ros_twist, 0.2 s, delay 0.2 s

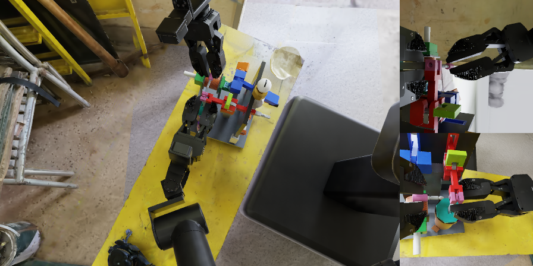R 420 -16 214, -40 36 -84, 92 11 -39, 11. L 406 53 179, 14 -98 -14, -99 -14 4, 12. Camera 314 268 913, 9 -18 -98, -90 -44 0

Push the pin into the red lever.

right_twist: {linear: {x: -0.004, y: 0.026, z: -0.001}, angular: {x: 0.00, y: 0.00, z: 0.00}}
right_gripper: {position: 0.000}
left_twist: {linear: {x: 0.000, y: 0.000, z: 0.000}, angular: {x: 0.00, y: 0.00, z: 0.00}}
left_gripper: {position: 0.000}
